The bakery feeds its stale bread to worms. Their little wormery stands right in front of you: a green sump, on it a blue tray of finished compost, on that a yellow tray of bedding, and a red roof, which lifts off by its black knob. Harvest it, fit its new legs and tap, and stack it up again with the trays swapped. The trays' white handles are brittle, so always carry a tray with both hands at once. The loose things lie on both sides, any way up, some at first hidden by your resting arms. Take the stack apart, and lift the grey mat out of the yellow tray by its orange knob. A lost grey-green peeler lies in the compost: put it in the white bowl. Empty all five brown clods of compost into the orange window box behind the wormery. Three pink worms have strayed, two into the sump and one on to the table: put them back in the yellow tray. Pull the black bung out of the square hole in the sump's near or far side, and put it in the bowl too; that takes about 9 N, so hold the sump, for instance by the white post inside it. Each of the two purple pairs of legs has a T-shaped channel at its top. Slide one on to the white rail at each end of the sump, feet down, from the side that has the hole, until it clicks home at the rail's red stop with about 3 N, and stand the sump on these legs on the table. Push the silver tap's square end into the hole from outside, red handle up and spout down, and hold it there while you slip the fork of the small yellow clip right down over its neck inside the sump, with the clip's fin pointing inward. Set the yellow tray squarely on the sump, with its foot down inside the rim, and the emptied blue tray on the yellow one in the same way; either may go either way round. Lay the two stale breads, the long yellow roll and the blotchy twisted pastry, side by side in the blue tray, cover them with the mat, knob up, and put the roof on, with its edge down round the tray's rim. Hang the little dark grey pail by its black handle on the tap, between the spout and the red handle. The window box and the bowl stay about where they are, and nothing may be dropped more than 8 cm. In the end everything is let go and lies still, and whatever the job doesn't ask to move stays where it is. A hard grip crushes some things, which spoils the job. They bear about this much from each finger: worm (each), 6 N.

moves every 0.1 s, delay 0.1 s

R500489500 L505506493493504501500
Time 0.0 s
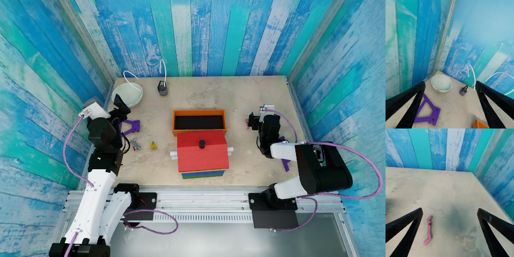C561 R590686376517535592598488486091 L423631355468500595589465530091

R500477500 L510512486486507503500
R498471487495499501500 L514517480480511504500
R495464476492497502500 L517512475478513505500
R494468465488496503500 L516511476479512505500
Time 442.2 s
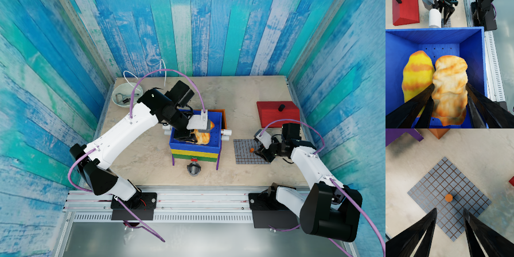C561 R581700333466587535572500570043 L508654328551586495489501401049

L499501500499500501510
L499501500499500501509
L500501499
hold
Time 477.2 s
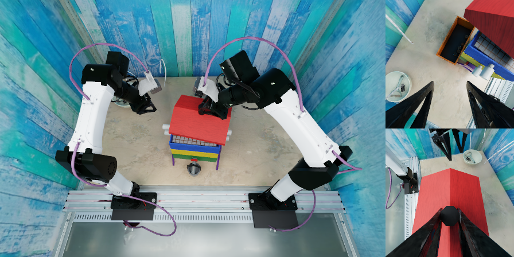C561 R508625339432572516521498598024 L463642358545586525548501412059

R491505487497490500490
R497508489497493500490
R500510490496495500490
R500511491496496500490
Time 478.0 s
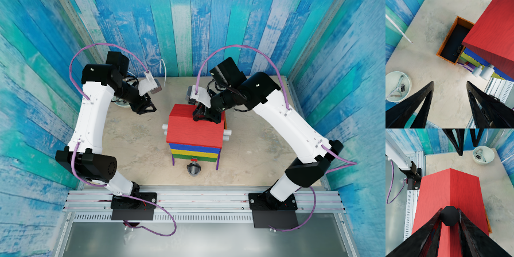C561 R506632338433574509515501599024 L463642358545586525548501412059

R502495492500498503490
R502495492500498503490
R502495493
R502495493
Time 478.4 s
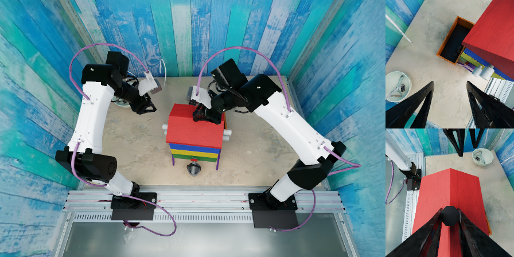C561 R505632337432573510514500599024 L463642358545586525548501412059

R503495493
R503495492
R503495493
R502494494
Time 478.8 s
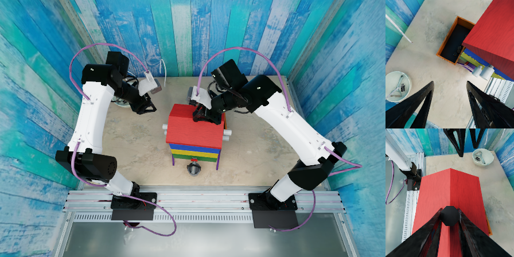C561 R506632337432572510514500599024 L463642358545586525548501412059

R501495495
R501497497
R501498498
R501499498
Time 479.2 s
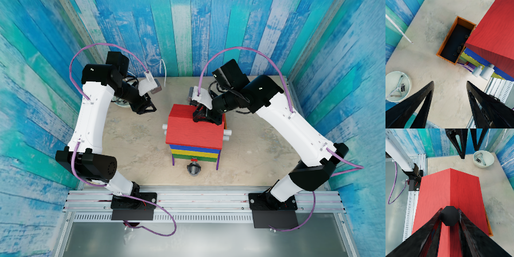C561 R506631336431571509513501599024 L463642358545586525548501412059

R502499499
R502499499
hold
hold
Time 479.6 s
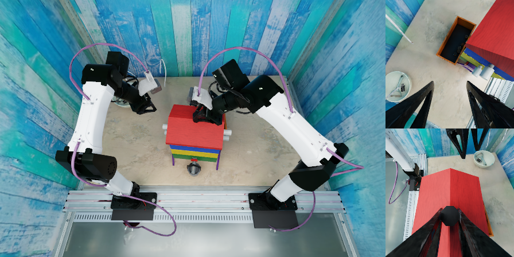C561 R506632336431572508513501599024 L463642358545586525548501412059

hold
R500498500
R500498501
R500498501
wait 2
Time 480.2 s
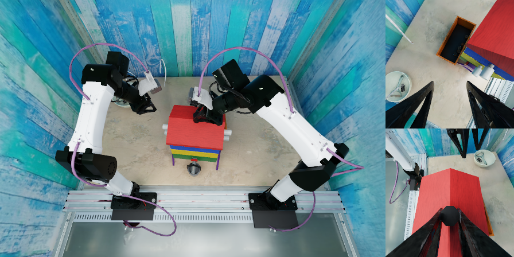C561 R506631335431572508513501599024 L463642358545586525548501412059

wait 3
R499501502
R498503502500500499490
R498505502
R498508502
R498511502
R498513502
R498515503
R497515504
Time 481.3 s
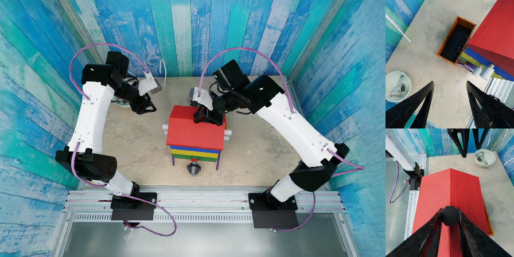C561 R506633335432573507513502599024 L463642358545586525548501412059

R496514505
R496514504
R497513504
R497512504
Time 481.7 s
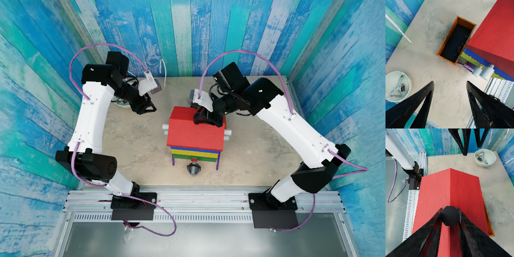C561 R506634335431572508512501599024 L463642358545586525548501412059

R497511504
R497510504
R497510504
R497510504
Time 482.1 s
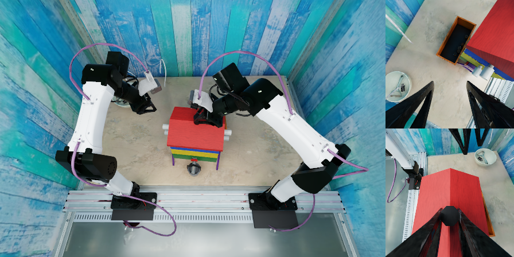C561 R506635335431572508512501599024 L463642358545586525548501412059

R497507504
R498505503
R499504502
R498504502
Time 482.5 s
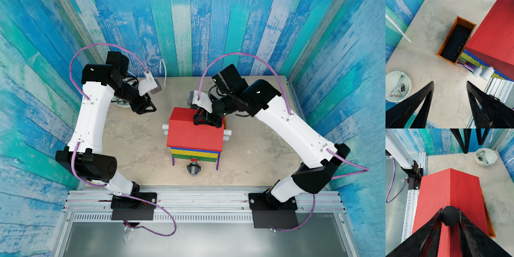C561 R506635335431572508512501599024 L463642358545586525548501412059

R499505503
R499504503
R499505502
R499504502
R499504502
R499504502
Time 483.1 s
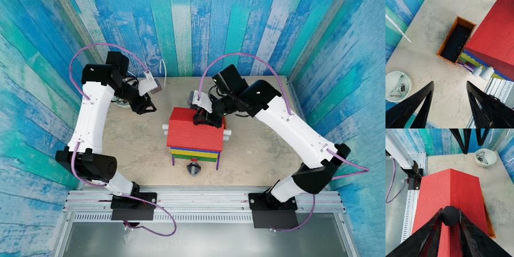C561 R506635335431571508512501599024 L463642358545586525548501412059

R499504502
R499504502
R499504502
R499504502
R499504502
R499504502
R500503502500500499522
R500504502500500499522
R500503501500500499519
R502502498
R503500497
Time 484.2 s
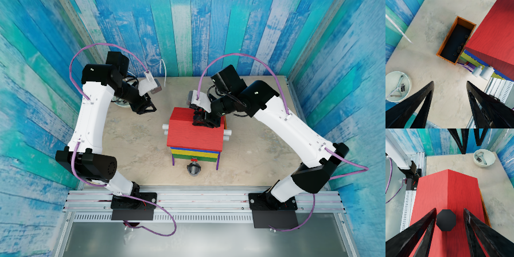C561 R505636337431571509513500599044 L463642358545586525548501412059

R503500496
R504497496
R506494495
R508492495
R509489495
R518479494
R527472492
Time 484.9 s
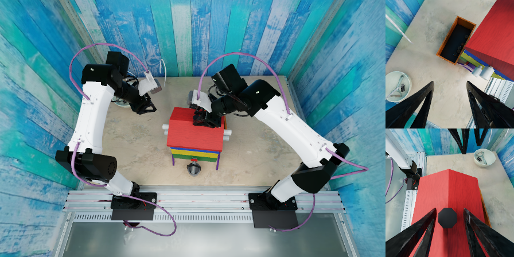C561 R506634336431572509512499599044 L463642358545586525548501412059

R536477503498504499500
R539487511497507499500
R540497515496510499500
R540496517497511500500
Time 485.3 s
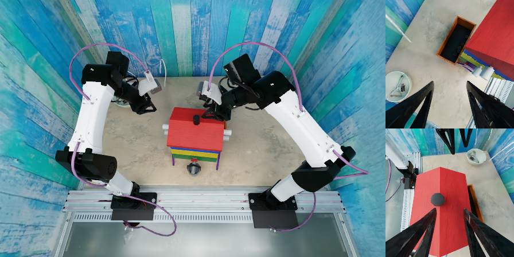C561 R516630343433573516521498598044 L463642358545586525548501412059

R538494516497511501500
R538494515498511502500
R535493513498510502500
R531493509498508502500
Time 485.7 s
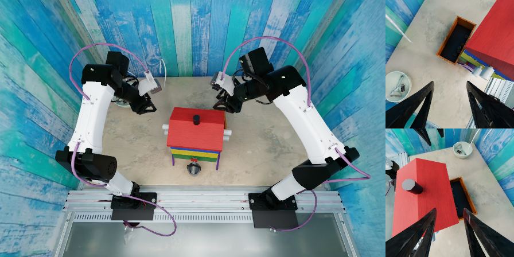C561 R528630353437573525536499593044 L463642358545586525548501412059

R525492505498506502500
R517492499499503502500
R513492498499502503500
R512492498499502503500
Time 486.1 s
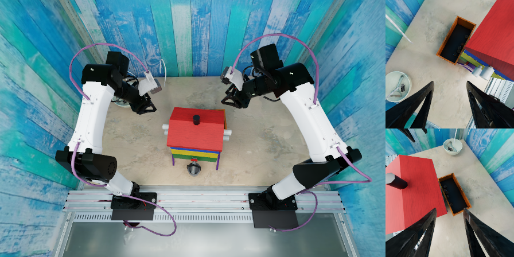C561 R534631357439573530543499591044 L463642358545586525548501412059

R512492499499503503500
R511492498499502502500
R509492498499502502500
R509492498499502502500
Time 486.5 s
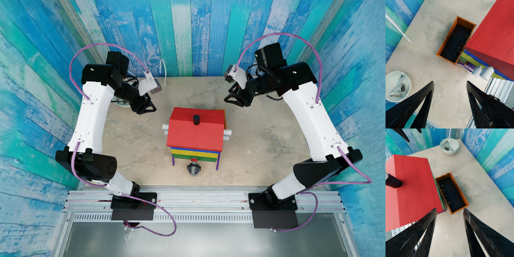C561 R537630359440573532546499589044 L463642358545586525548501412059

R510492499499502503500
R510492499499502503500
R507492498
R503492495
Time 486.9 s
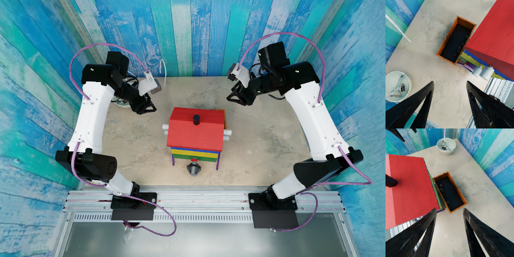C561 R539630360441573534549499587044 L463642358545586525548501412059

R501492494
R501492494
R501492494
R501492494
R501493494
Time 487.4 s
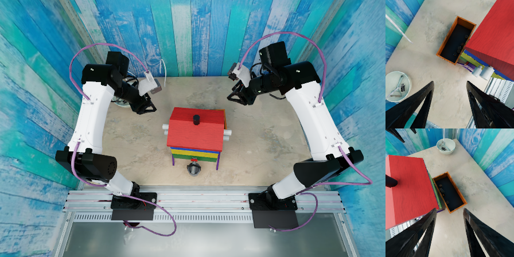C561 R539630360440573534548500588044 L463642358545586525548501412059

R501495495
R501498496
R501499497
hold
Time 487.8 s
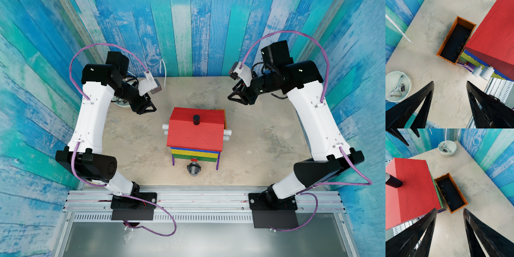C561 R540629359439572532548501588044 L463642358545586525548501412059

hold
hold
hold
hold
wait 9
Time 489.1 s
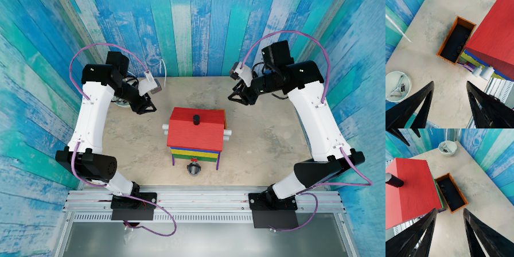C561 R540628359439572532548501588044 L463642358545586525548501412059

done
